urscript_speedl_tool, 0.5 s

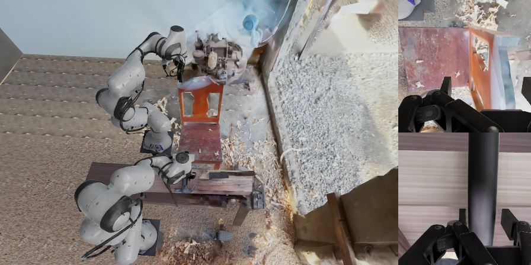R -90 1273 401, -1 100 0, 100 1 -3, 50. L -118 951 988, -1 100 3, 7 -3 100, 88. Camera 1391, 0 86 51, 100 0 0

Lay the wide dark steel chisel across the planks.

speedl(in_tool([0.012, 0.107, -0.074, -0.01, 0.01, -0.52]), a=5) # right
rq_move(90) # right
speedl(in_tool([0.000, 0.000, 0.000, 0.00, 0.00, 0.00]), a=5) # left
rq_move(0) # left
